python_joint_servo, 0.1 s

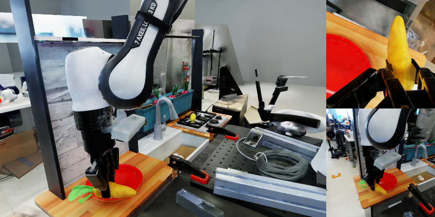R joints 0 46 24 -117 -29 149 18, 473 251 93, -14 0 -99, -45 89 7, 30. Camera 107 522 440, 56 -78 -29, -81 -58 0
arm.servo_j([0.002, 0.796, 0.415, -2.036, -0.511, 2.600, 0.309])
arm.gripper.move(0.030)

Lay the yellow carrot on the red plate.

arm.servo_j([-0.010, 0.769, 0.426, -2.056, -0.497, 2.587, 0.293])
arm.gripper.move(0.000)
